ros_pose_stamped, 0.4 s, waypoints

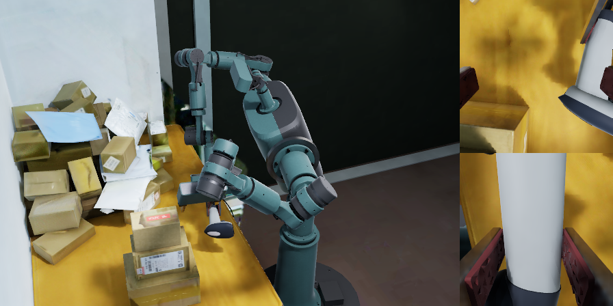R 396 21 114, 2 45 -89, 100 -5 -1, 35. L 464 98 214, 17 -39 -90, -98 -17 -11, 86. Base. Head 0 72. Camera 542 1434 1350, -12 -82 -56, -99 14 0
right_pose: {position: {x: 0.3960, y: 0.0205, z: 0.1142}, orientation: {x: -0.705, y: -0.670, z: -0.167, w: 0.164}}
right_gripper: {position: 0.0345}
left_pose: {position: {x: 0.4639, y: 0.0980, z: 0.2143}, orientation: {x: 0.741, y: -0.635, z: 0.197, w: 0.097}}
left_gripper: {position: 0.0859}
base: {forward: 0.0000, left: 0.0000, turn_left: 0.000}
head: {pan: 0.000, tilt: 1.256}

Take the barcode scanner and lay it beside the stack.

right_pose: {position: {x: 0.3960, y: 0.0205, z: 0.1142}, orientation: {x: -0.704, y: -0.670, z: -0.167, w: 0.163}}
right_gripper: {position: 0.0000}
left_pose: {position: {x: 0.4014, y: 0.0877, z: 0.1724}, orientation: {x: 0.668, y: -0.703, z: 0.165, w: 0.181}}
left_gripper: {position: 0.0860}
